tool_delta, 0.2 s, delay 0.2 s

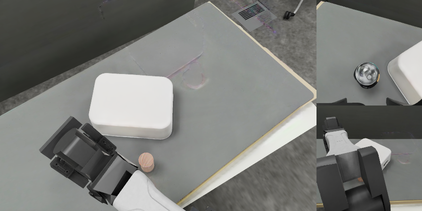R -188 612 125, -57 72 39, 57 1 82, 73. Camera 759, 0 91 42, 100 1 0

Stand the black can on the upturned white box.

R502500513500501500501
